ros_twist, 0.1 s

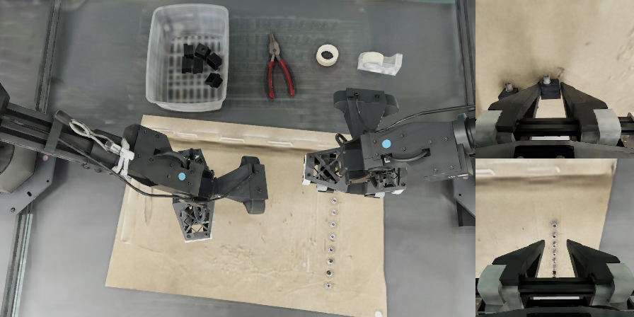R -33 -163 73, 0 1 -100, -7 -100 -1, 27. L -67 96 17, -1 7 -100, -99 -16 0, 25. Camera -168 -18 788, 24 5 -97, 4 -100 -4

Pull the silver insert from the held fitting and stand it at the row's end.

right_twist: {linear: {x: 0.030, y: 0.107, z: 0.143}, angular: {x: 0.75, y: -0.16, z: -0.23}}
right_gripper: {position: 0.028}
left_twist: {linear: {x: -0.001, y: -0.001, z: 0.091}, angular: {x: 0.00, y: 0.00, z: 0.00}}
left_gripper: {position: 0.000}
